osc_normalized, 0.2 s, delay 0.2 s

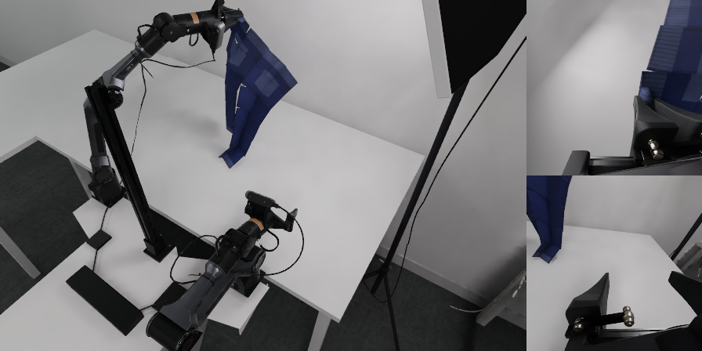R 179 -289 144, 94 2 -33, 5 -99 11, 100. L 455 46 532, 89 -45 -6, 12 36 -93, 12. Camera -423 -622 1002, 58 37 -73, 55 -83 1

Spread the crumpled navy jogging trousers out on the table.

[0.000, 0.000, 0.000, 0.000, 0.000, 0.000, -1.00, -0.003, 0.000, 0.003, 0.003, -0.002, -0.003, 1.00]
